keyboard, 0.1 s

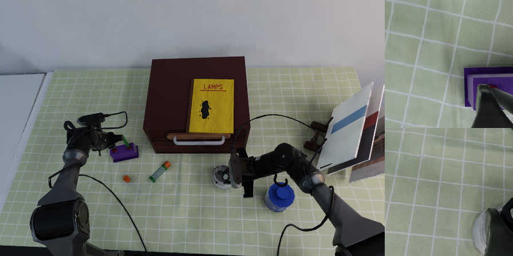R 44 782 252, -64 77 4, -6 -10 99, 24. L -370 829 408, -6 92 38, 99 0 15, 30. Camera 945, -7 88 48, 100 8 0

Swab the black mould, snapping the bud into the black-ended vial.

R> x24 L> x30
